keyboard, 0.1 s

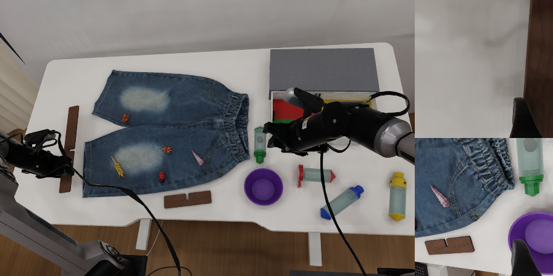R 72 676 287, -43 89 18, 87 46 -20, 29. L -532 794 288, 14 99 4, 99 -14 7, 35. Camera 856, -13 90 42, 99 14 0

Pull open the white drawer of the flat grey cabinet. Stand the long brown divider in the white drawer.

R> a7 f1 e1 j1 x1 L> d10 w4 l1 x35
